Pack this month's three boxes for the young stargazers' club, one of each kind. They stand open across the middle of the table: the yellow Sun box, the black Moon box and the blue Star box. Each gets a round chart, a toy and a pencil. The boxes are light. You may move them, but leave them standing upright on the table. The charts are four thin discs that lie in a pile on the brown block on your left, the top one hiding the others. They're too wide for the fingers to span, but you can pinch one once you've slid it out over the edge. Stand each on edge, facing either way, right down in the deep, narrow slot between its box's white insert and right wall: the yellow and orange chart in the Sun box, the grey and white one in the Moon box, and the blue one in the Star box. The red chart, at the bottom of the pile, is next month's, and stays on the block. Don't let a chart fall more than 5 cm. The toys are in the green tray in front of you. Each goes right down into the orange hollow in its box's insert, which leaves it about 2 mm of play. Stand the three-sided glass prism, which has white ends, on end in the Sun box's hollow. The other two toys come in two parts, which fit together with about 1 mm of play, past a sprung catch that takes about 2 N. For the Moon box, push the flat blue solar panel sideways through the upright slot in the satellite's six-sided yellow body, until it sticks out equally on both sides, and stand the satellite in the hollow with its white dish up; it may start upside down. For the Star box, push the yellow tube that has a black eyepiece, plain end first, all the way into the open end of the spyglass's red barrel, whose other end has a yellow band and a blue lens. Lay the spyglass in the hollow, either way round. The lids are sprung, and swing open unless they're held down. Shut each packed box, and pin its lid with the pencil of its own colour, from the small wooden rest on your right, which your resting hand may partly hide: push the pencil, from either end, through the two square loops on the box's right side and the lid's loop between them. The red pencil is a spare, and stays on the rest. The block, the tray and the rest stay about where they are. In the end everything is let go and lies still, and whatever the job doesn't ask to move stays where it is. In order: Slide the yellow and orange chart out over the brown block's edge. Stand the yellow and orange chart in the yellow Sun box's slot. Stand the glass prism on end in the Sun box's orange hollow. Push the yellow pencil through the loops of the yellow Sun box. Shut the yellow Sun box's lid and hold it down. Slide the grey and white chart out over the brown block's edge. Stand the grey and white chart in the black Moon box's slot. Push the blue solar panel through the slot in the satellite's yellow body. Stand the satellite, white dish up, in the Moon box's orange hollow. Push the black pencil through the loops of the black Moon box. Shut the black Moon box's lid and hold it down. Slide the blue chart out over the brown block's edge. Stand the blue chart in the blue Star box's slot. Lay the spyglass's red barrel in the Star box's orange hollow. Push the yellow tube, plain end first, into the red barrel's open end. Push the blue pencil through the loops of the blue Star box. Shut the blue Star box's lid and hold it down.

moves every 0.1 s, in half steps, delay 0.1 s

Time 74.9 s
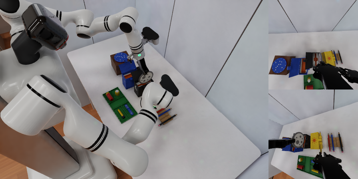C553 R521687367497587548552543426015e497620281 L517669401522597511547500412004e451603408

L503520490
L502518492e502492504
L502518496e502492508
L502516502
L500518502
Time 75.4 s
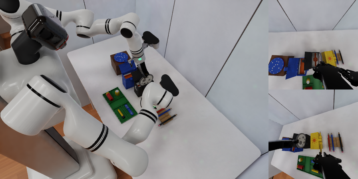C553 R521687367497587548552543426015e497620281 L518673400522597511547500412004e451603409

L498526500
L496536502
L496540502
L496538500e498502504
L498532498e500496506
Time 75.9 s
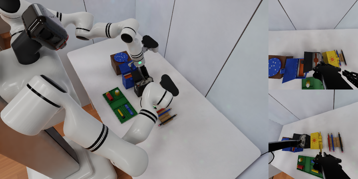C553 R521687367497587548552543426015e497620281 L518680401522597511547500412004e450605409

L500516502
L500512502
L500516500
L498518500
L498514498
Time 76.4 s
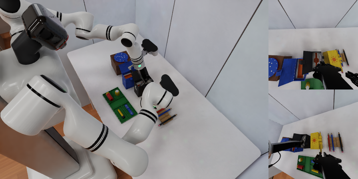C553 R521687367497587548552543426015e497620281 L518685401522597511547500412004e449605409

L498514498e504490504
L500514500e504488506
L502510502
L502506502
L500504500
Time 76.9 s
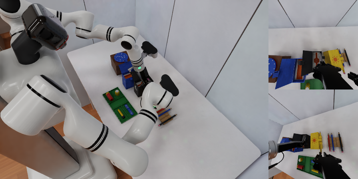C553 R521687367497587548552543426015e497620281 L518688401522597511547500412004e449605410

L498504500
hold
hold
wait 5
L500500500500500500514
L500500500500500500506
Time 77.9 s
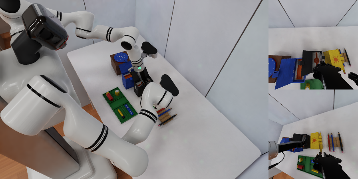C553 R521687367497587548552543426015e497620281 L517688401522597511547500412004e449605410

hold
hold
hold
hold
hold
R488502495498490496513 L496470498
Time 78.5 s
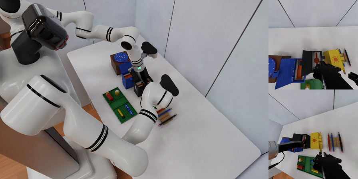C553 R521687367497587548552543426015e497620281 L517688401522597511547500412008e449605411

R475504491496478492513 L494440496
R473506490494476494509 L496434502
R473506490494476494500 L470474502502512500528
R469504492496474492500 L444508497504524500528
R474504494496478492500 L440524504504520502519
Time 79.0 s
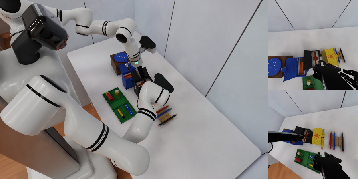C553 R515688365494590544567537435026e498619281 L513679399523597510541500409025e448604415

R478506493496478492500 L444522505504522500500e463522546
R475506491496474492500 L438524502504526500500e459520551
R480504493496478494500 L446520503502520502500
R478506493496474492500 L448520505502524500500
R476508495495468490500 L440524502504532498500
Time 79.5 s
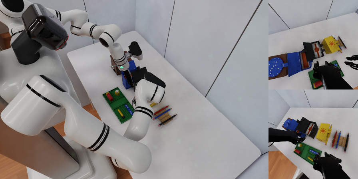C553 R509690363490592539581530449026e499618282 L499685398525597508520503402036e438611426

R476512495495466490500 L438528504502534500500
R482512497495464488500 L450524507502534500500
R486514499495464488500 L461520510500534498500
R490514501495464490500 L464520508498534498500
R492516502495466490500 L473518512498534498500
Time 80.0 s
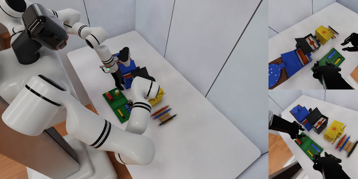C553 R504693362488594531595520476026e501617285 L486691397528596500487504401036e426615435

R492516506497466490500e504504526 L477516511498534498500
R495516508497464490500e502504526 L481514513498532498500
R494518506498464492500 L483516511498534500500
R494516506498464492500 L487514511496534500500
R494516506497466490500 L489514513496532498500
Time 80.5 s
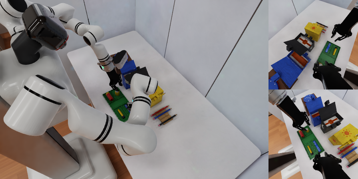C553 R502698362487596524599511508026e502616290 L481695398527596489454503411036e418612442

R493516508497466490500 L487514515496532498500
R495518508497466490500 L485516513496534500500
R498510508500480494500 L493508512498518500500
R496508506500482496500 L495506508498514500500
R498510504498478494500 L494508506498520498500
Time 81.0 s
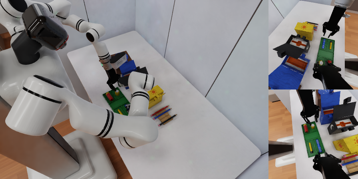C553 R501701363488597519594505533026e504615295 L478698400524595479432501426036e414609446

R496510506498478494500 L493510508498520500500
R498506506500488496500 L496504506500510500500
R498506504500488496500 L496504506500510500500
R498508504500484496500 L496504506498516498500
R496508506500480496500 L495506508498518500500
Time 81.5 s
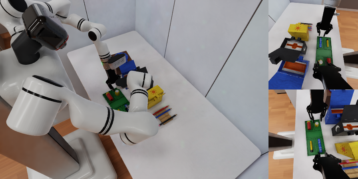C553 R501704363490598516588502547026e504615298 L477700401521594474422501438036e414608447

R498508504500482496500 L494506506498516500500
R498504504500492498500 L498502504500506500500
R498502504
hold
hold
